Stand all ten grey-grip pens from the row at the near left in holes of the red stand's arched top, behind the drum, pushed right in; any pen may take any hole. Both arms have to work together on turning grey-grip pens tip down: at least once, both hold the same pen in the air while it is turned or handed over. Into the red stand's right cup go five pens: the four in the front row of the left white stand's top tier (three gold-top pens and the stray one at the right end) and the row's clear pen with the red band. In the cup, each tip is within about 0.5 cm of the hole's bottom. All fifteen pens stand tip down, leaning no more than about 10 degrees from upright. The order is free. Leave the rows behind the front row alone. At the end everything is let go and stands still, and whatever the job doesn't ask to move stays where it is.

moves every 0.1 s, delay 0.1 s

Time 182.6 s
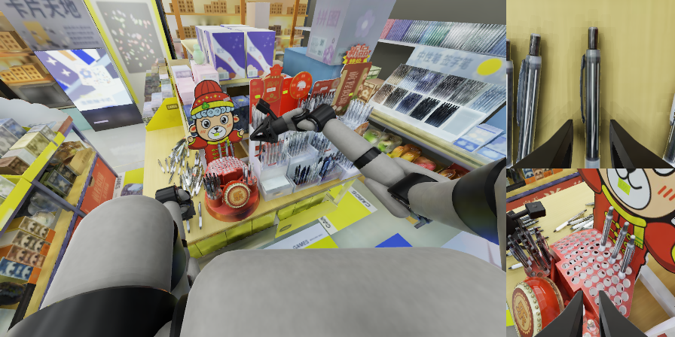C544 R499588379416553511513501599010e586567298 L428667339490597523592500539025e462607260

L493487520495500498500
L495492518495500497500
L494493514496500498500
L495494510497500498500
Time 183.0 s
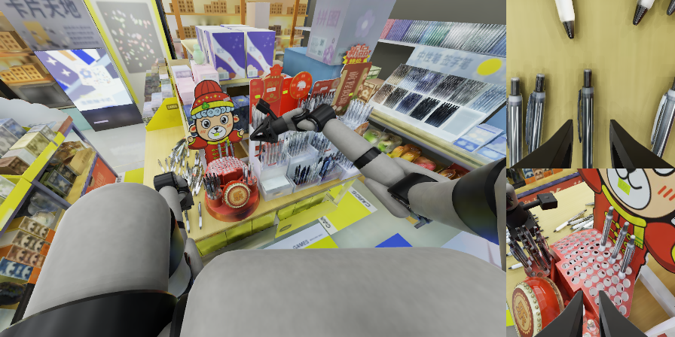C544 R499588379416553511513501599010e586567298 L425663346492598518592500539025e459603269

L498496506
L499500503498500499500
L499504502
L499505504498500498500
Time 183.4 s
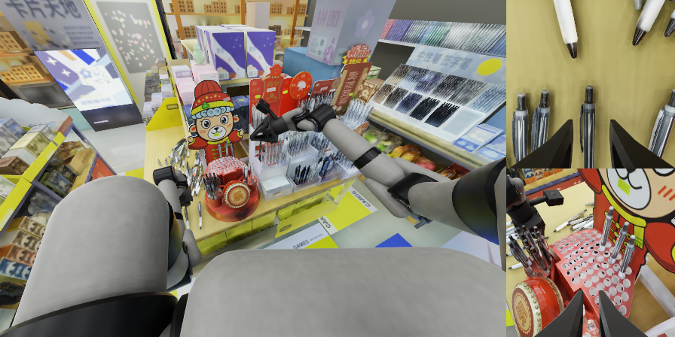C544 R499588379416553511513501599010e586567298 L424662349493599515592501539025e458600274

L498503506
L498502507499500499500
L498501505
L500500502
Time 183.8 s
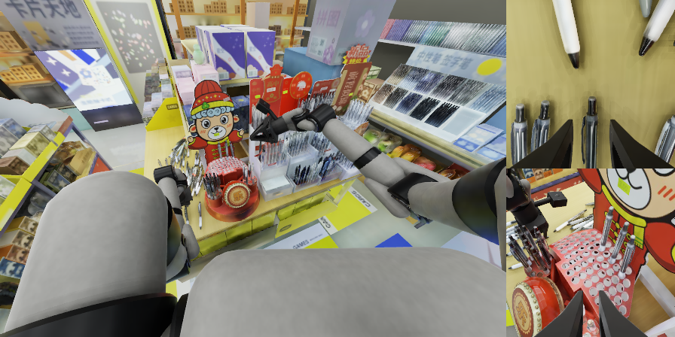C544 R499588379416553511513501599010e586567298 L423664350494599513592501540025e456597277

hold
hold
hold
L501504499
L501507499
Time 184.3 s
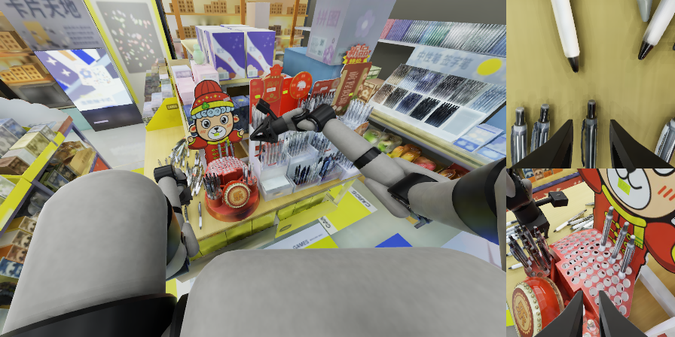C544 R499588379416553511513501599010e586567298 L423664351494599513592500540025e456597278

L501508499
L501507499
L501506500
L501506500
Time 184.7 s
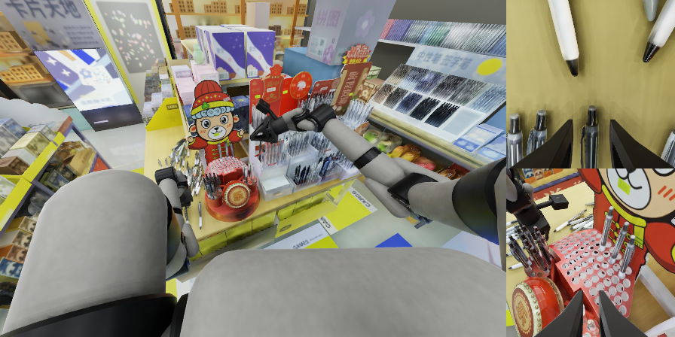C544 R499588379416553511513501599010e586567298 L423667350494599513592500540025e456597278

L501505500
L501503501
hold
L501502501
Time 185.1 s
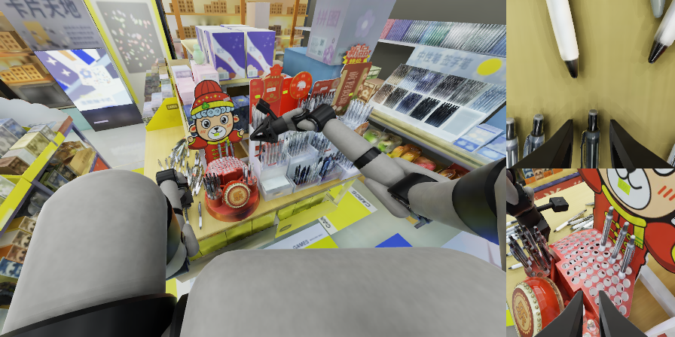C544 R499588379416553511513501599010e586567298 L423669350494599513592500540025e456597278

L501502501
L501502501
L501501501500501499475
L501501501500501499475
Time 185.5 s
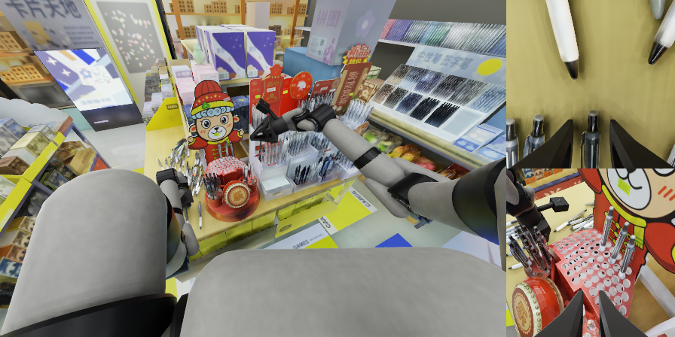C544 R499588379416553511513501599010e586567298 L423669350494599512592500540019e456596278

L503501500500500499486
L503501499500500499489
L502500500500500499489
L501501499500500499489
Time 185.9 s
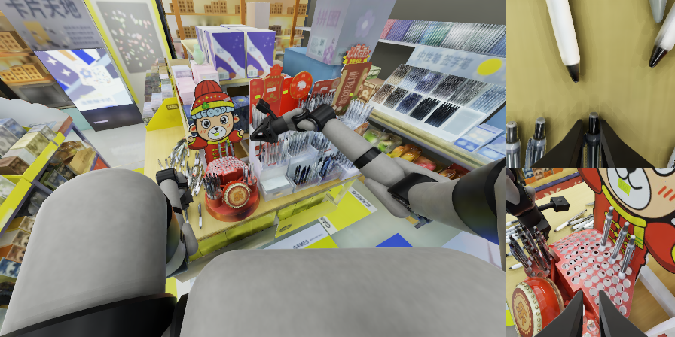C544 R499588379416553511513501599010e586567298 L422669351494599512592500539012e456597278

hold
L502500499
L502493500504500501490
L501487500507500502490
L501476502512500504490
L501468502515501506490
L504463505517502506490
